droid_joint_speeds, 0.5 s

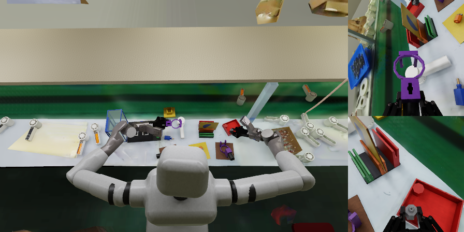R joints 51 77 -83 -74 57 -8 41, 460 -379 45, 49 59 -64, 77 -64 0, 20. L joints -37 57 53 -104 -3 -7 -33, 461 66 164, 38 -79 -47, -70 8 -71, 30. Camera -139 25 1234, 52 -1 -85, -1 -100 0

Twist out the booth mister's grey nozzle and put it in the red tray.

[0.00, 0.00, 0.00, 0.00, 0.00, -0.01, -0.01, 0.55, 0.00, 0.00, 0.00, 0.00, 0.00, 0.00, 0.00, 1.00]
